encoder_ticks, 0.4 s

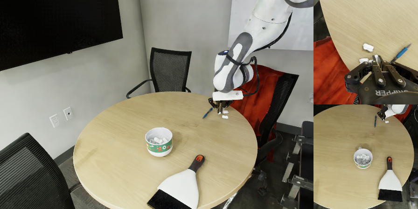R joints -18 49 -10 -109 3 163 33, 554 -308 30, 4 -14 -99, 88 48 -3, 12. Camera 311 581 587, 53 -69 -48, -82 -57 -10
1849,2604,1934,813,2088,3902,2427,12

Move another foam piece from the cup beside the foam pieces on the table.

1829,2614,1954,824,2091,3917,2413,36
